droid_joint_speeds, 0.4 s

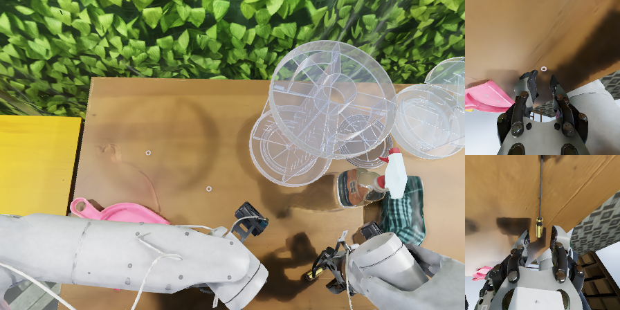R joints -99 64 90 -139 140 36 -6, 219 -267 46, -9 0 -100, -85 -51 8, 42. L joints -13 -77 9 -112 -14 51 -73, 254 -15 43, 0 0 -100, -71 -71 0, 22. Camera 299 7 720, 29 -7 -96, -1 -100 7

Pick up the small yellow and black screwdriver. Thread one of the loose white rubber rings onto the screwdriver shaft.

[-0.06, 0.02, 0.01, 0.00, 0.00, -0.07, -0.06, 0.65, -0.10, -0.03, 0.14, 0.01, -0.23, -0.04, 0.23, 0.83]
